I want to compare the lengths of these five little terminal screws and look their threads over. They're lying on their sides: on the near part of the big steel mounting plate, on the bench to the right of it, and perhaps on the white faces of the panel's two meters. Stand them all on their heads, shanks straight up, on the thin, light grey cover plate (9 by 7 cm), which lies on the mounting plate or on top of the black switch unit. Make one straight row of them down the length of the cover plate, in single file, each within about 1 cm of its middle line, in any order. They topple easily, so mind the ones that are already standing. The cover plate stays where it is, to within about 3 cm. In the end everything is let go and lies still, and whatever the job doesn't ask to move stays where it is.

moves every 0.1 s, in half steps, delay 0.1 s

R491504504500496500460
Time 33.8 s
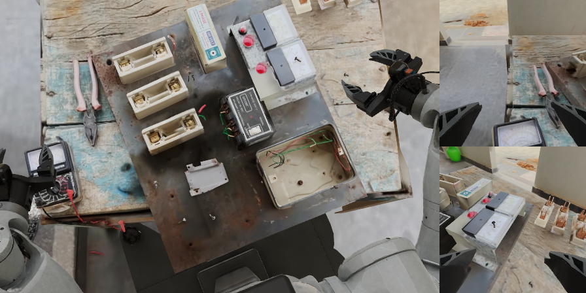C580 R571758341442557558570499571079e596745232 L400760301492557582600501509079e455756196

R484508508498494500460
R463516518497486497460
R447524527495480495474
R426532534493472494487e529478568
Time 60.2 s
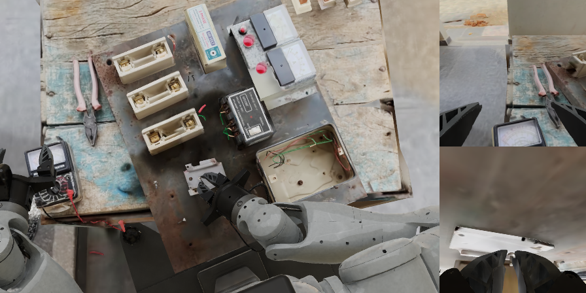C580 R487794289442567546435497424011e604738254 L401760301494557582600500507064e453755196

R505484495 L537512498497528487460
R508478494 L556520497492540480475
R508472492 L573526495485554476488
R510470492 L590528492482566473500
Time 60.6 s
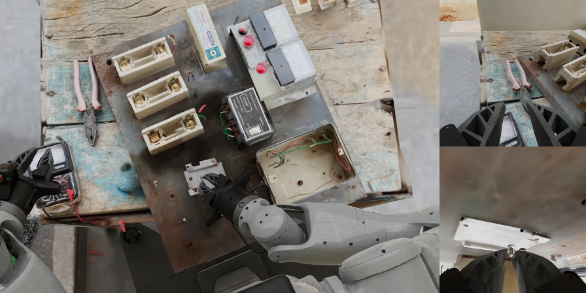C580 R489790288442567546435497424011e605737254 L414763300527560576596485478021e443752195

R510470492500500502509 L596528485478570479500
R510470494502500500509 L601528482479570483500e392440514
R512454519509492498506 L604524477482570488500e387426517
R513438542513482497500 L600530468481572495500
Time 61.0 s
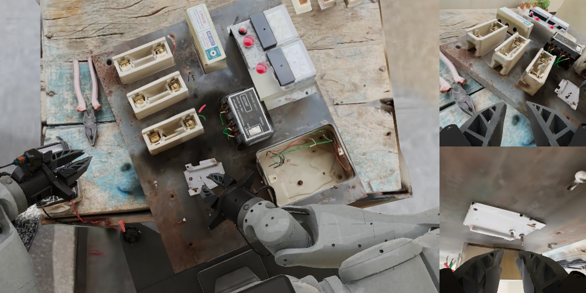C580 R491784287441567546437498422020e609731256 L436767296568560542570467436021e423741198

R529426577517484498500 L598524467486568497500
R542426592518486500500 L592518468488564497500
R572438597516498502500 L589520463490562498500e452428575
R595452594510510502500 L582520464494562501500
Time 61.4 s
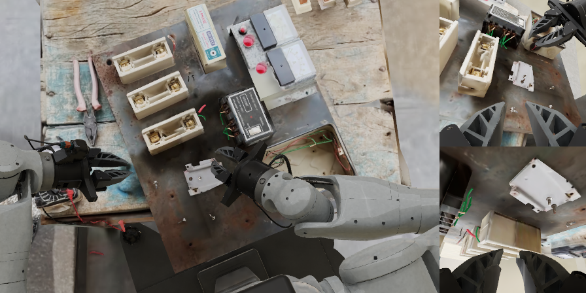C580 R502769306437561548443506418020e618710264 L459771288581558496526459413021e409726213

R606466582502516500500 L583526462500564502500
R611472577500518502500 L590524459506566499500
R614476576500516502500 L585534454519566498500
R618482577500516500500 L579540453528566494500
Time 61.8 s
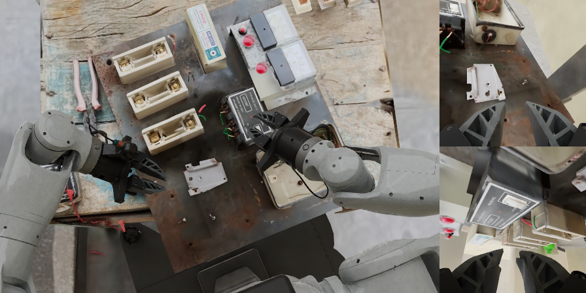C580 R521763320440558554434501425020e623685266 L474776281574560468487466407021e409720225

R616480576500512502500 L573548449538560488500
R615480572498508501500 L567554450547556482500
R601480567498506501500 L558556454532540485500e508506508
R583482556500502502500 L553552459519526490500e507500514
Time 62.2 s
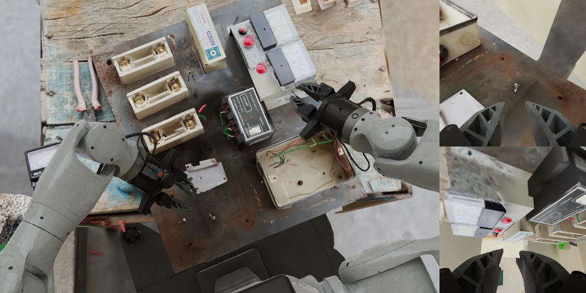C580 R542759334441557556430497429020e621663266 L489787272566563459450496414021e413723230

R557488538 L527538473509514498500
R539494526500502500500 L516524483
R516496510 L510514494
R507498506 L503506495e499494506
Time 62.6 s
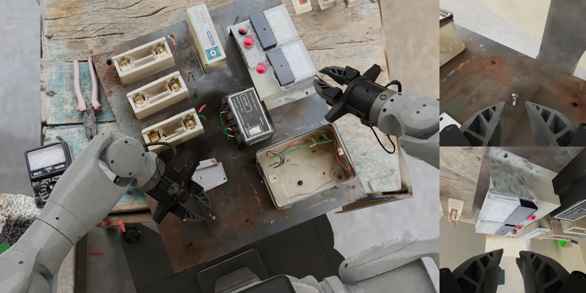C580 R550757340440557556429496429020e620658265 L493793268564564457445500417021e414723232

Le497490505
hold
hold
hold
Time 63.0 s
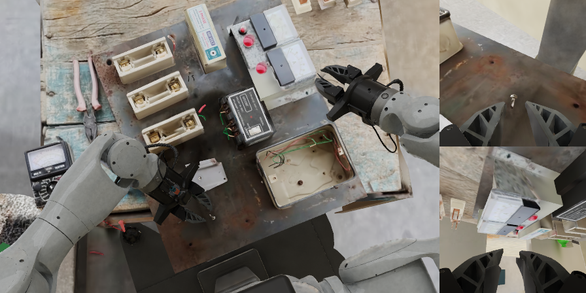C580 R550757340440557556429496429020e620658265 L493793268564564457445499417021e414722233

hold
L504502501500510500500
L508504500500518500500
L510504500500516500500
L506508501500510500500e509482531
L504510499500508500500e507476532
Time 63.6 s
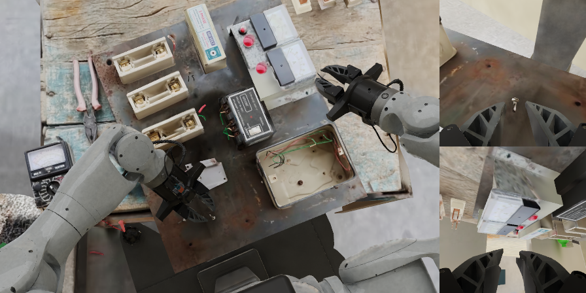C580 R550757340440557556429496429020e620658265 L495794268560563451436501423021e417722237

L500514498501510502500
L502510499
L502508499
L498508500e499482514
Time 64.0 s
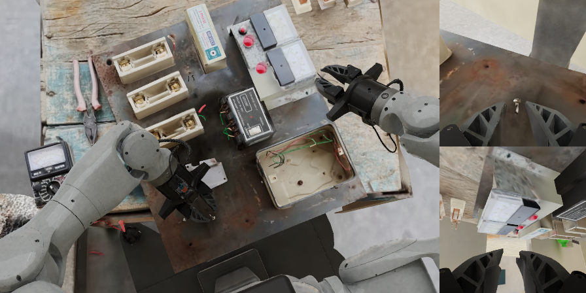C580 R550757340440557556429496429020e620658265 L495795267557564449433501425021e418719241

L500506498e500478518
L496506499
L500506500
L500506500
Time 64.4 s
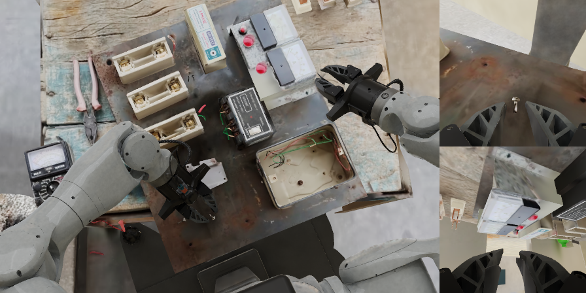C580 R550757340440557556429496429020e620658265 L495796267557564449433501426021e418717242

L500500500
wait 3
L500502500500500500494
L500500500500500500494
L500500500500500500490
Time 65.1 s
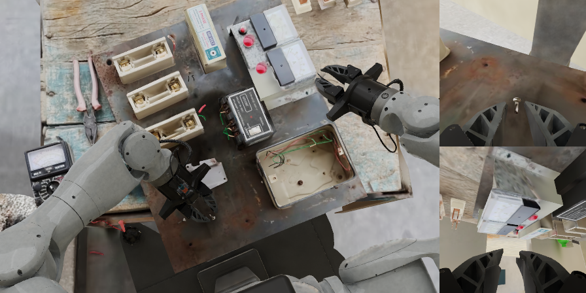C580 R550757340440557556429496429020e620658265 L495796267557564449433501426016e418717243

L500500500500500500491
L500500500500500500494
L500500500500500500495
hold
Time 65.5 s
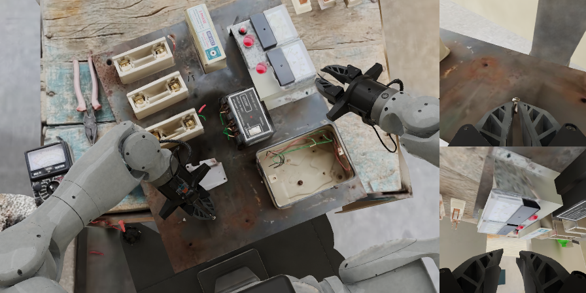C580 R550757340440557556429496429020e620658265 L495796267557564449433501426002e418717243

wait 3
L500490500500500500504
L500480500
L500464500
L500452502
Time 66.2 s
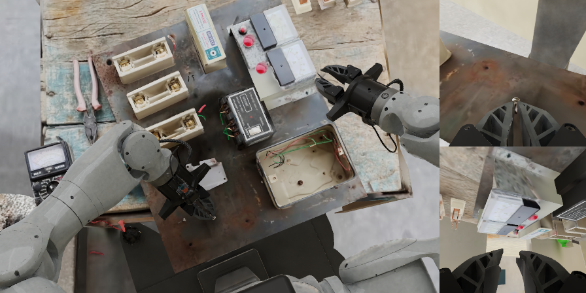C580 R550757340440557556429496429020e620658265 L496793267557564449433500426002e417715243

L500456502e486464507
L500468502e489464510
L496486499
L498496500
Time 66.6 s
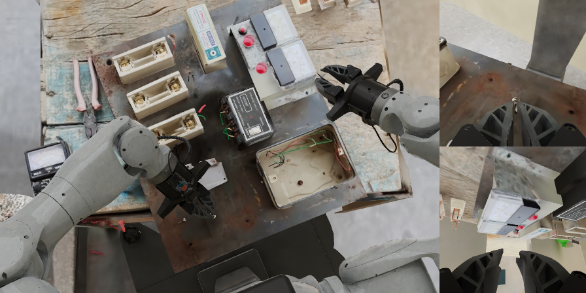C580 R550757340440557556429496429020e620658265 L496786267557564449433501426002e414711243

hold
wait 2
L499498504507498496500
L500498508516498493500
L499500520535496490500
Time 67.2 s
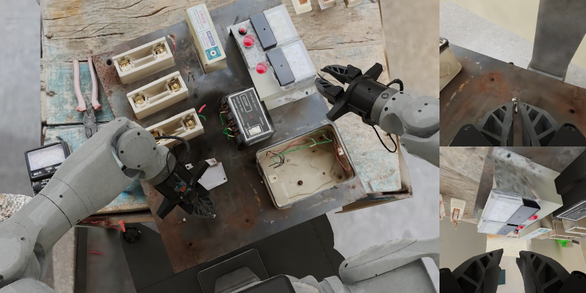C580 R550757340440557556429496429020e620658265 L495786268559566453434506425002e412710240

L501500529553494486500
L502498535569500487500
L509498541582506490500
L516492545586514500500
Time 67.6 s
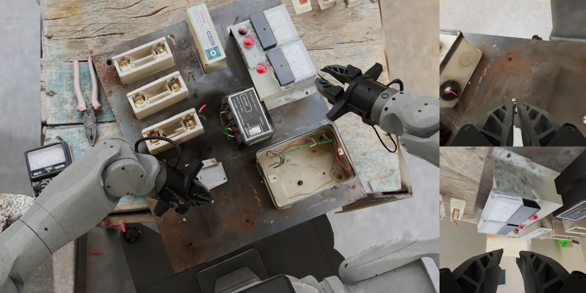C580 R550757340440557556429496429020e620658265 L495787279565576492436548440002e405708230

L521492544582520509500
L525488543582526517500
L521492540580528527500e503526478
L521494523574532534500e508528485
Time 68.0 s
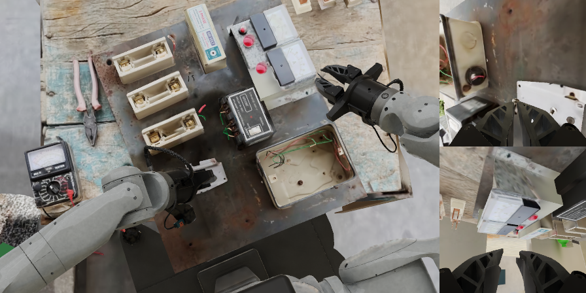C580 R550757340440557556429496429020e620658265 L497786290555577532421560491002e402710223

L521494515573532538500
L518500500566532542500
L515506487559530545500
L512518484545522537500
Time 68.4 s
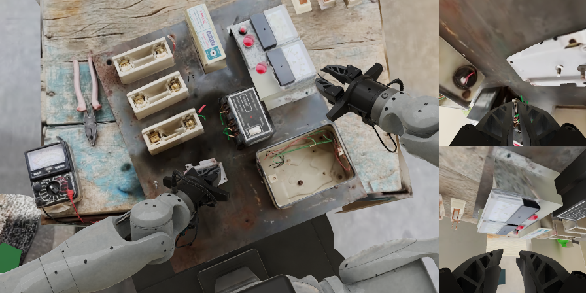C580 R550757340440557556429496429020e620658265 L499784295541568561409523535002e404714223

L510534482530516530500
L507538489515508516500
L504538493
L500520498
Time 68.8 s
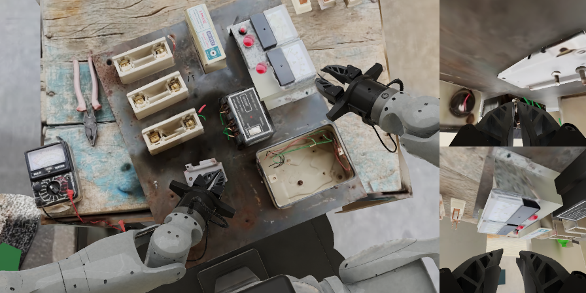C580 R550757340440557556429496429020e620658265 L500790293537564568410506543002e406717224

L500506498
hold
Le502508492
L500504500
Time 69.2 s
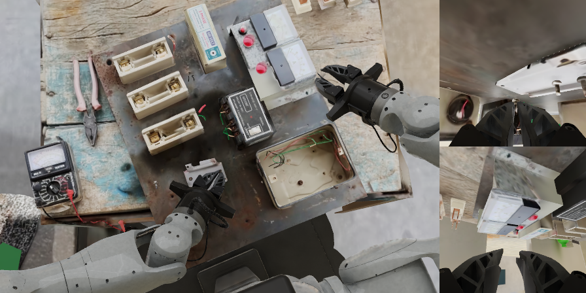C580 R550757340440557556429496429020e620658265 L500791293537564567410506543002e407718225

L498510501e501500504
L497510503e502498509
L500510502
L500508500
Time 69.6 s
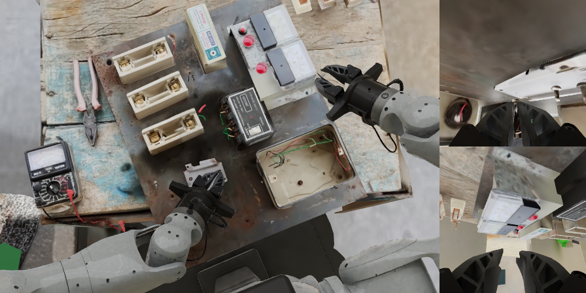C580 R550757340440557556429496429020e620658265 L500793293537564567410506543002e407718225

L500506500
L502504500
L502504499
L502504499
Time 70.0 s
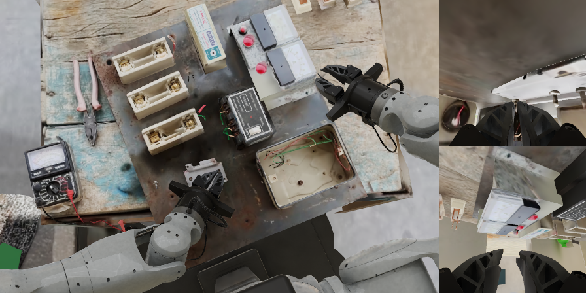C580 R550757340440557556429496429020e620658265 L499794293537564567410506543002e407718225

L502506499
L502506499
L500500500
hold
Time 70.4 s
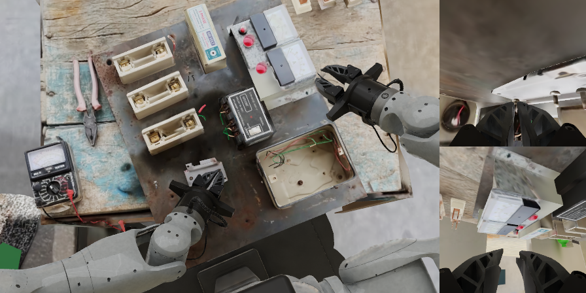C580 R550757340440557556429496429020e620658265 L500794293537564568410506543002e407718225

hold
hold
L500502500500500500514
L500502500500500500509
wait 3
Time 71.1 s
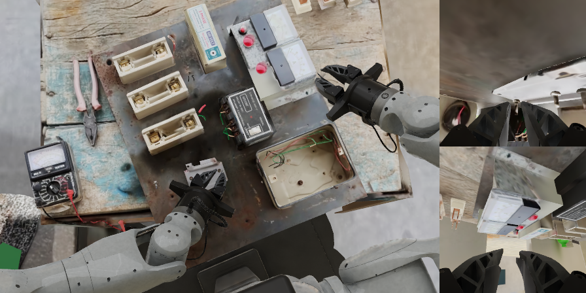C580 R550757340440557556429496429020e620658265 L500794293537564567410506543011e407718225

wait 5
L500496498
L499492498
L497484495
L496478493
L494472492
L492470490
